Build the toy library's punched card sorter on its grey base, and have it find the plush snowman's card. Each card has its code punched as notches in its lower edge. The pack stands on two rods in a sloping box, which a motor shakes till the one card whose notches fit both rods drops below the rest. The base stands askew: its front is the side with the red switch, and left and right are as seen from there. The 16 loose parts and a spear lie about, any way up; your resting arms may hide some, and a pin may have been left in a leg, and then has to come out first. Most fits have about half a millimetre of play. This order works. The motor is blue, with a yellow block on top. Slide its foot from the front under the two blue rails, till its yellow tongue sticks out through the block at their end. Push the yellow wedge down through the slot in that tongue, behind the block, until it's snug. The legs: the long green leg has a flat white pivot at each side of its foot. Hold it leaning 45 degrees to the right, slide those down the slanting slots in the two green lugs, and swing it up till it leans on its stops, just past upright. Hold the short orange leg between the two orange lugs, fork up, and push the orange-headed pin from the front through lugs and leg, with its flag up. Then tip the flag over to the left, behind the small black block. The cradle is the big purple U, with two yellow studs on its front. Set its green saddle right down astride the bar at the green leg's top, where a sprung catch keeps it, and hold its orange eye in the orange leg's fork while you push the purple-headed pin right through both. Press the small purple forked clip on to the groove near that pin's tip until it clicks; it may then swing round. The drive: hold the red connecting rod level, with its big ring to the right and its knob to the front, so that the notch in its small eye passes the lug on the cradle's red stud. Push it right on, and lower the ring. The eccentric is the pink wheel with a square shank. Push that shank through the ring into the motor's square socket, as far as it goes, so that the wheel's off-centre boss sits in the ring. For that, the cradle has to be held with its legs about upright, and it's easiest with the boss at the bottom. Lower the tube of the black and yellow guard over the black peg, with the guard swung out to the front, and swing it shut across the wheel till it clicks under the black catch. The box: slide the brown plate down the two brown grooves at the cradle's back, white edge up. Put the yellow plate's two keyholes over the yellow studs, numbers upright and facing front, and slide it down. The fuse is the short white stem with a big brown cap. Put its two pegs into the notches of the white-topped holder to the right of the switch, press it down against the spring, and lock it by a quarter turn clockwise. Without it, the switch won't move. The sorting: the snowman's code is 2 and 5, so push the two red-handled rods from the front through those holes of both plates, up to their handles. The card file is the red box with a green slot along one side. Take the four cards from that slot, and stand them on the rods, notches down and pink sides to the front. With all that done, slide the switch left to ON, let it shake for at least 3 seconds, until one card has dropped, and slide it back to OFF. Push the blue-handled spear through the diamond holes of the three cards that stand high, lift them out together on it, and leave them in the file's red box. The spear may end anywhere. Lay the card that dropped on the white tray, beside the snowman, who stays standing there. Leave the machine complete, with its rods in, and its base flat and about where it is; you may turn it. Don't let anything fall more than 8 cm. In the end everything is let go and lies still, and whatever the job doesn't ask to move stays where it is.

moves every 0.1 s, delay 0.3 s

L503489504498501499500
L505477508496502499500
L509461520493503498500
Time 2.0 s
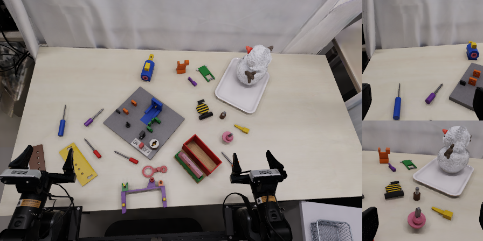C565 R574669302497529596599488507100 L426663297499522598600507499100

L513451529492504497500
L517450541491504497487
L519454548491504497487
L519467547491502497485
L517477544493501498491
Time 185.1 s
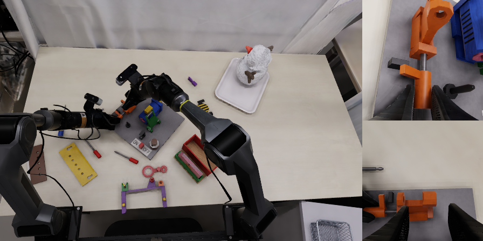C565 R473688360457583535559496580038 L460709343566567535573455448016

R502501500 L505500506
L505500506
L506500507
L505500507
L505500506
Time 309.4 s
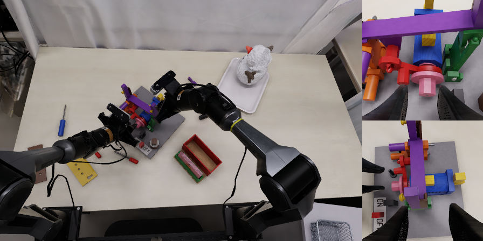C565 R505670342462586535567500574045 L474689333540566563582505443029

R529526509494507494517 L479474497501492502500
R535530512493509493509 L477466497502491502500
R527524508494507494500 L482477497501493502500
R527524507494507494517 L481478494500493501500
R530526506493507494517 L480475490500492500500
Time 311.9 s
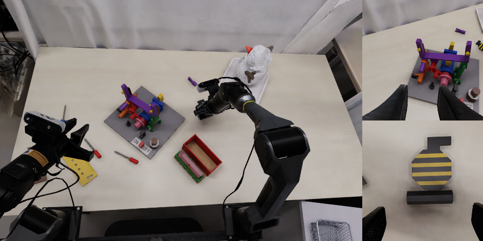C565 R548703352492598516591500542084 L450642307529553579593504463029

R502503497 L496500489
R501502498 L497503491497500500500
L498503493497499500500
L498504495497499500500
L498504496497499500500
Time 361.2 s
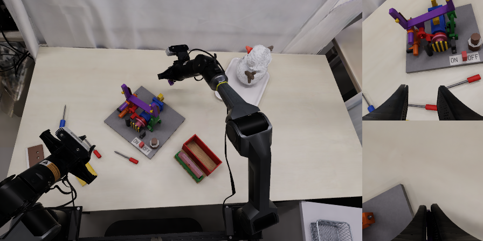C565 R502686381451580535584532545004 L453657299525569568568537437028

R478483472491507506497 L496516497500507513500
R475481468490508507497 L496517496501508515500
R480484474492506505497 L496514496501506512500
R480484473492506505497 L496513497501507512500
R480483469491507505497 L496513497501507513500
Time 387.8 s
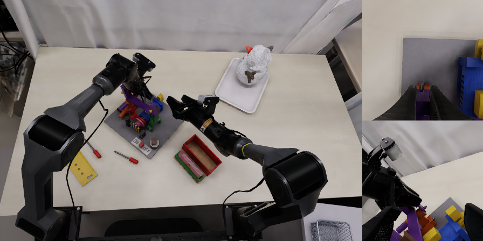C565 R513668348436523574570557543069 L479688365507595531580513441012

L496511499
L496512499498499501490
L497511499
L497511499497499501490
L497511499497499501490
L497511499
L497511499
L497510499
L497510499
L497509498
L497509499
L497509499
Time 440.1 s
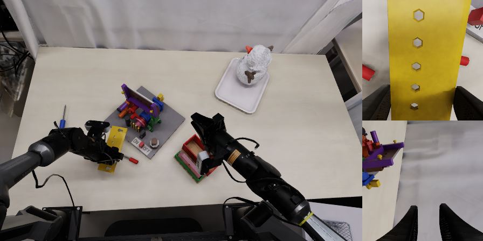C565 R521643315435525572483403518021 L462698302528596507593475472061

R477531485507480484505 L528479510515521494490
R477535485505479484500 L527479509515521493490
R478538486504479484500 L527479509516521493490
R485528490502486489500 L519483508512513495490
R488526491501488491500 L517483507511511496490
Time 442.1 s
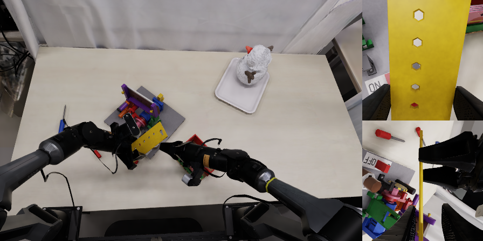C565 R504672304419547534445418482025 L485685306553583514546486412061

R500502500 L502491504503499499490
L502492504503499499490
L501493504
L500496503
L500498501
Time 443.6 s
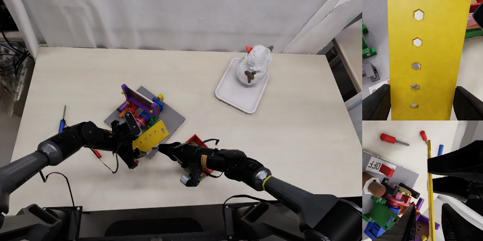C565 R501675304420550533443419484025 L486683307554582517546488412061

R490501505
R491501505
R491501504
R491502504
R491502504
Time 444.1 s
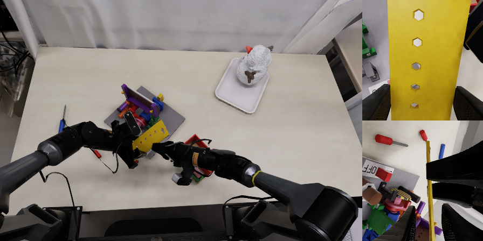C565 R497677305420550534443419486025 L486683307554582517546488412061

R493500503
R495498502
R497497501
R497497501
R497497501
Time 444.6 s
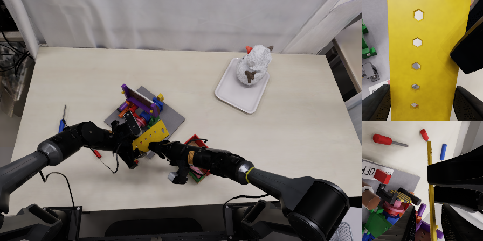C565 R495679306421550534443419486025 L486683307554582517546488412061

R497497501
R498497501
R499498500
hold
hold
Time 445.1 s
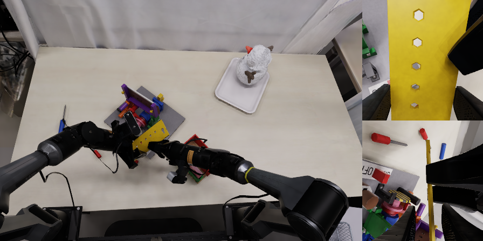C565 R495678306421550535443419486025 L486683307554582517546488412061

R499499500501500501475
R499499500500500500475
R500500499500500500489
hold
hold
hold
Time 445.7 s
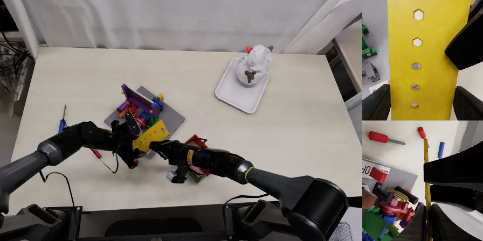C565 R495678307420549535444419485004 L486683307554582517546488412061

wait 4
L500500500500500500520
L500500500500500500520
L500500500500500500516
hold
R501501501
R501500501
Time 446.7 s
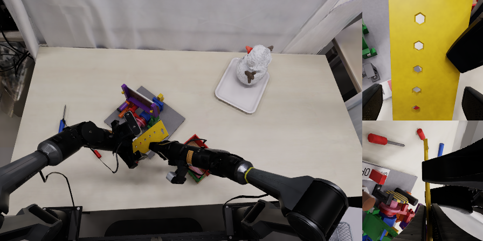C565 R494678306420549534444418486004 L486683307554582517546488412079

hold
hold
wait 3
L493491498
L486481497
L475477500500495502500
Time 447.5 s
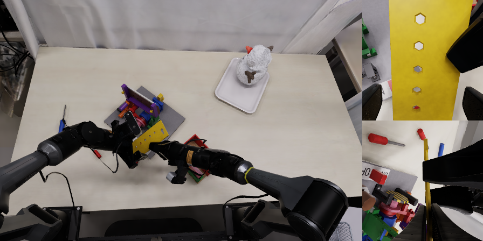C565 R494678306420549535443419486004 L486683307554582517546488412079

L468479502499491503500
R500497505499503501497 L465490509499484505500
R499493510498506502497 L465500515500480506500
R498486519496512504496 L465505520501477505500
R497477526494517507497 L464506522503475505500
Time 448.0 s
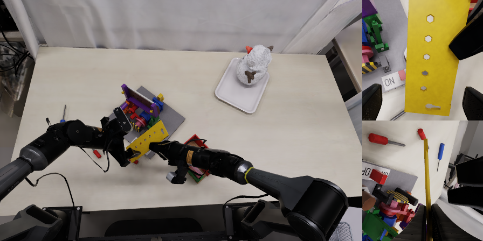C565 R495678306421550535443419487004 L476675309549583524556491418079

R496471529492520510496 L463504522504475503500
R496468529490521511496 L464502521505475502500
R496469526488521512496 L464500521507475501500
R497469523487520513496 L465498521508475500500
R497471519486519513496 L466495520509476498500
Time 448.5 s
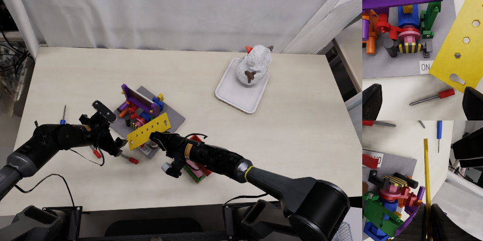C565 R494672315426548547448415505004 L464675316536584541578497438079

R496472517485518513497 L467493520509476496500
R495475514484517514496 L469490519510477494500
R494476512484516514496 L470488518511478493500
R493479510483515514497 L473486516513480492500
R492480509483515514496 L475485515513481491500
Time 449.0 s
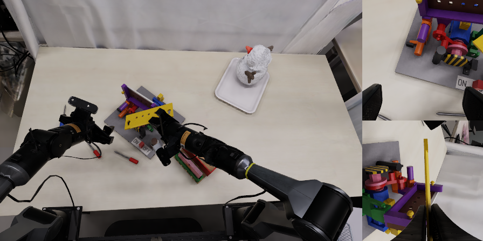C565 R493663323434548557465413534004 L452673324521577560595499468079

R491483508482514514496 L478483512514483488500
R490487508481513514496 L481481511514484486500
R489491508480513514496 L485480508514487484500
R488493508481512513497 L489480506514488483500
R489494509481513513496 L493481503513491481500
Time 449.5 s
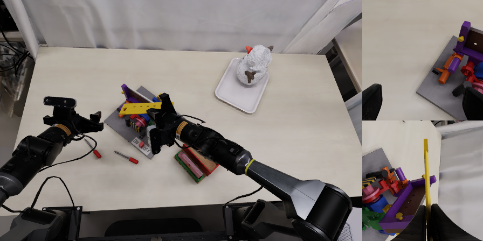C565 R491655327438552559493422562004 L442665330512560579599487495079

R490494510481513513496 L497481500512493480500
R489495510481514513496 L502483496510496477500
R488496510480514513496 L505485493508499477500
R489498511480514512497 L511489488505503475500
R489499511480514511497 L516493485502505475500
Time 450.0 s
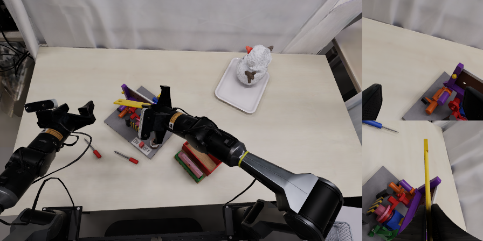C565 R486654329440558555517442580004 L440657331515541590592460503079

R489500511480514511497 L519499482499507477500
R488501511480515511496 L519502481497507479500
R488503511480515511497 L516505482496506483500
R488504511480515510496 L514506484495505486500
R488509513480515508496 L508505490496503492500
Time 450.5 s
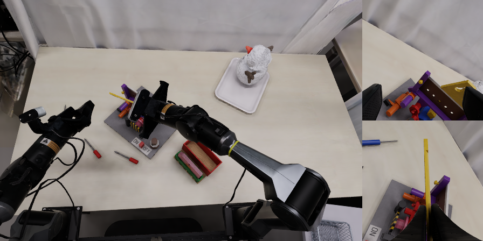C565 R481655332442565549539469587004 L446654325532531590574432497079

R488514515479515506496 L503504495498502497500
R492523517482513501496 L500504498
R496527517486510498496 L499504499
R499526516490507496496 L499504499
R500521514493505496496 L499504499
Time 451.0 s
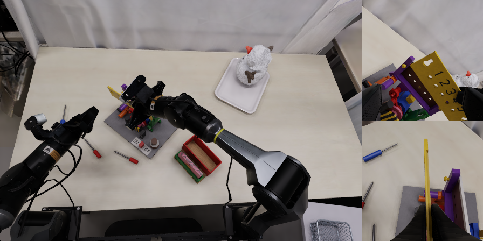C565 R477661336446574541556495582004 L449654322538529588566425496079

R500512511496503497496 L500504499
R501508510498502497496 L500502499
R502508510500501497496
R502508510500501497496
R503508510500501497496
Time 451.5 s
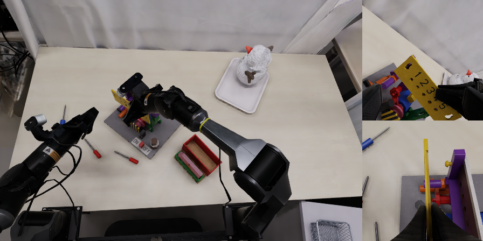C565 R476669339452580535560501580004 L449655322538530587567426496079

R503506509500502497496
R503506509500502497496
R502506509
R502505508
R501502508
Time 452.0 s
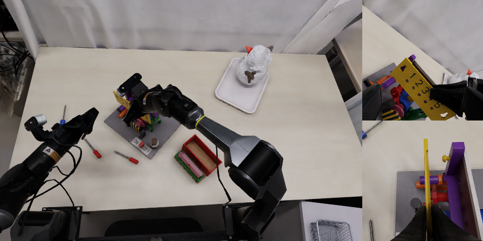C565 R477673340456583534561500579004 L449655322538530587567426496079

R501499507
R501498507
R501497507
R501497507
R501497505
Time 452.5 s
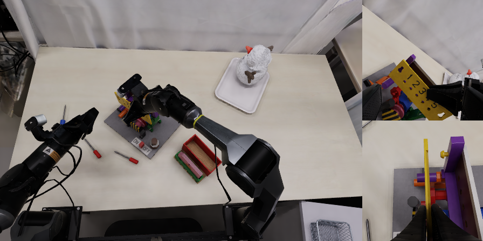C565 R477675341457584534562500579005 L449655322538530587567426496079

R500498503
R499499502
hold
hold
hold
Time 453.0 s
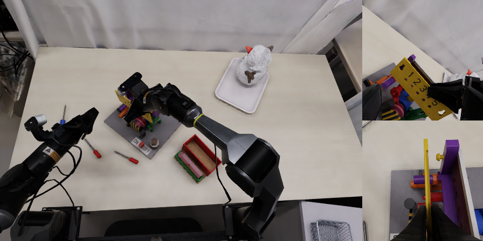C565 R477675342457583535562498579004 L449655322538530587567426496079

hold
R502500503
R504499506
R505499507
R504499506
R503500504
R502500502
R502500501498499501496
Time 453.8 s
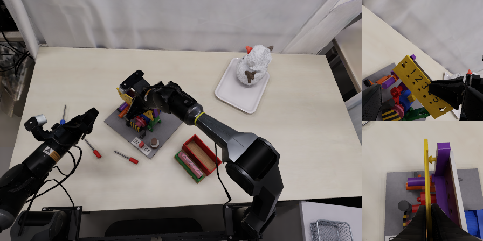C565 R479674345458583537562497578005 L449655322538530587567426496079

R503500501497500502496
R503500502496500502496
R503499502496500502496
R503499502496500502496
R502499500496500502496
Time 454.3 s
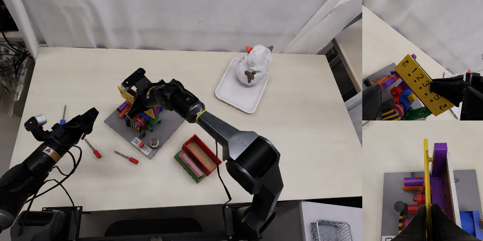C565 R480674347457583535562499578005 L449655322538530587567426496079

R502499500497500502496
R503500501
R503500502
R504500503
R504501503
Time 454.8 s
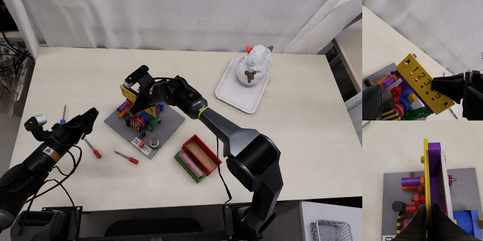C565 R481674348455583533562503578005 L449655322538530587567426496079

R504502503
R503504502
R502506500
R502508499
R501510498
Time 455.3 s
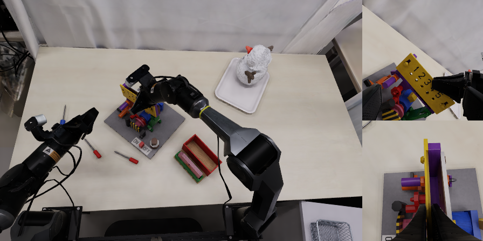C565 R481674348454583532562504578005 L449655322538530587567426496079

R501511498500500499496
R501511497
R499510495502499497496
R497509493504499495496
R498507494504499496496
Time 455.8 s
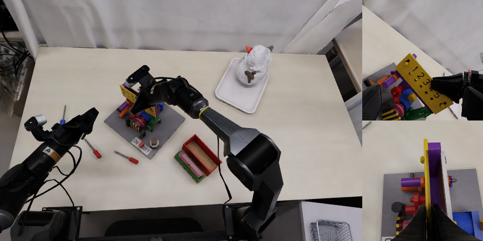C565 R481675348454583533562503578004 L449655322538530587567426496079

R500505496502500498496
R500503497
R500502497
R500501497
R500501497
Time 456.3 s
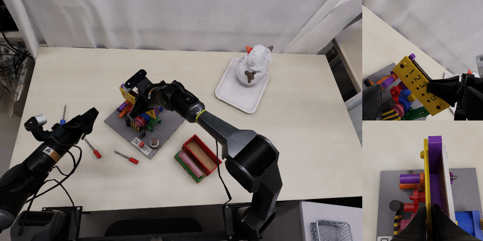C565 R480677347457583535561498579004 L449655322538530587567426496079

R500501497
R500501498
hold
hold
R500501499500500499514
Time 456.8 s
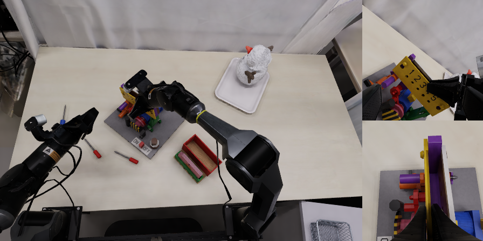C565 R480677347457583536562498579004 L449655322538530587567426496079

R500501499500500499508
hold
hold
hold
hold
hold
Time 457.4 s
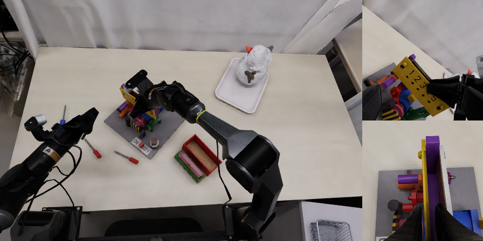C565 R481677347457583536562498578012 L449655322538530587567426496079

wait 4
R506491496 L497505504497498500500
R512481493 L495509508495495500500
R519471489500501501500 L492516513491493501500
R523465487 L492520515489491502500
R522468488501502501500 L492520514489492502500
R525470488502503502500 L493522511488492503488
R528472487502505503500 L494524509487492503488
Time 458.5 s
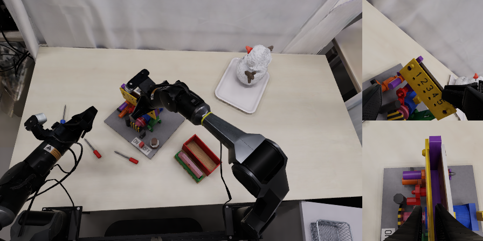C565 R485668343457582537562498579012 L446660325531539587568427508079

R532471486503506503500 L495525508487493503494
R524479492502505502500 L497519505491495502500
R524480490503504502500 L498519503490495502490
R528480487503505503500 L499521501489495503490
R532477484503506503500 L499525501487495504495
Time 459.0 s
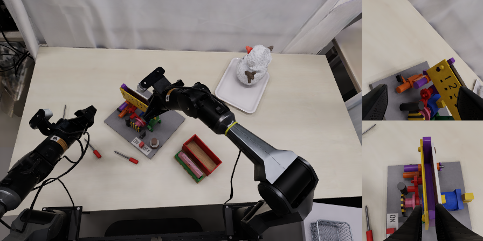C565 R494657337455579541565497576012 L444669327521553582568432526068

R524481490503505503500 L500520500490496503500
R525482489503505503500 L501520498490497504491
R529484484503505503500 L502521496489496504491
R534482481504506504500 L502525495487495505495
R525486487503504503500 L501519496490496504500
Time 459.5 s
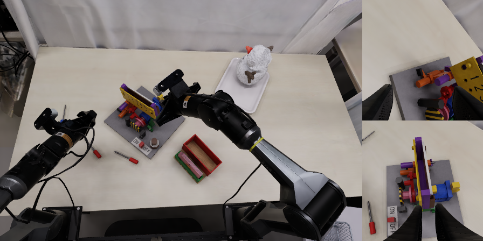C565 R504648331454576547569497572012 L443677327514567573569441541052

R526488486503505503500 L501519494490497504491
R529489482504505503500 L501520492489498504491
R534489477504506504500 L502524489486497505495
R526491485503505503500 L502519491489498504500
R526493484503505503500 L502518490489498504500
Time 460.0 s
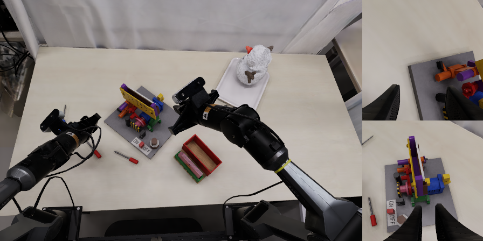C565 R516642323454571553573496568012 L443685324506578562570452553040

R529496480504506504500 L503519487488499504500
R534497475504507504500 L504522484485499505500
R525498483503505503500 L503517488488499504500
R525499483504505503500 L503517485488499504500
R527503480504506504500 L504517483487499505500
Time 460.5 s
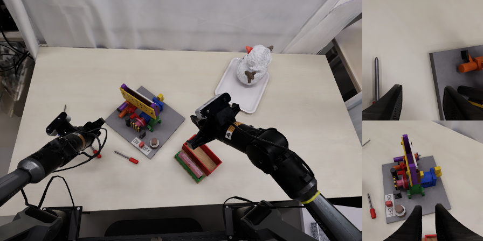C565 R527639314454565560578497563012 L444693319500587548570465562040

R528504478504506504500 L504518481486499505500
R522503485503505503500 L503514485489499504500
R518504488503505503500 L503513485490500504500
R516505489503504502500 L503512485490500504500
R515506490502504502500 L503511486490500504500
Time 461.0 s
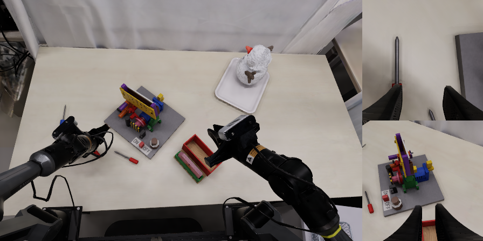C565 R536639306454560566581497559012 L445698313495594535570478568040

R512504492502503502500 L503510487491500503500
R510503494502503502500 L502508489492500502500
R506503497 L502507490493500502500
R504502499 L502507490494501502500
R502501501 L503507490494501502500
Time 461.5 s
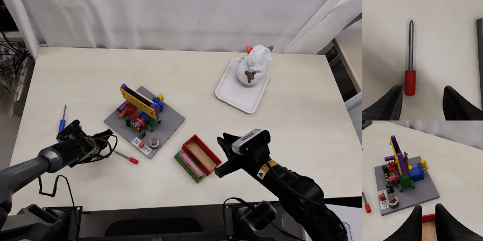C565 R542640302455555570583498555012 L446701309492597524571489570040

L503507490494501502500
L502506491494500502500
L501504494496500502500
L501503496
L501502497
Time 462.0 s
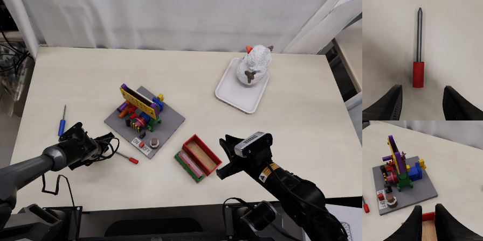C565 R543641302456555571584498554012 L447703306490598518571494570040

L501502498
L501502498
L501502499
hold
hold
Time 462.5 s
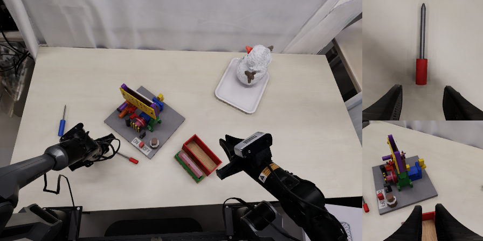C565 R543641302456555571584498554012 L447704305489598517572496570040

hold
hold
L498508502
L497515503500499500500
L497518505
L497517505
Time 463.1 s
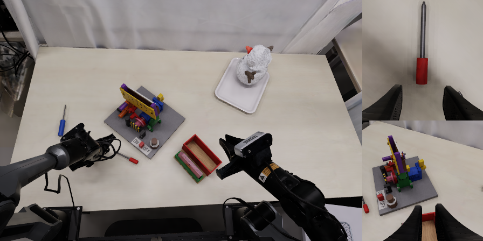C565 R543641302455555571584498554012 L447704305488598516572497570040

L496515504
L496513503500499500500
L496510502
L497509501
L497509501
